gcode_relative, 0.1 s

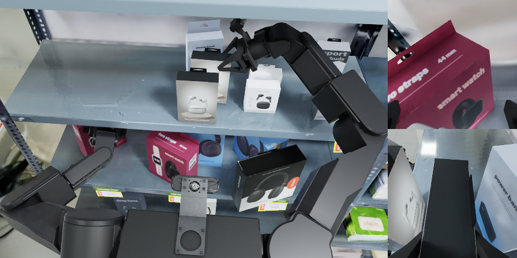R 505 -46 531, 1 85 -52, 100 0 1, 40. L 546 357 211, 87 28 -41, 16 -94 -31, 99. Camera -257 -20 1124, 65 4 -76, 7 -100 0

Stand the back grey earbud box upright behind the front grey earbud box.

T1 G91 G1 X0.2 Y0.3 Z0.4 A0.0 B0.0 C0.0 S29.8
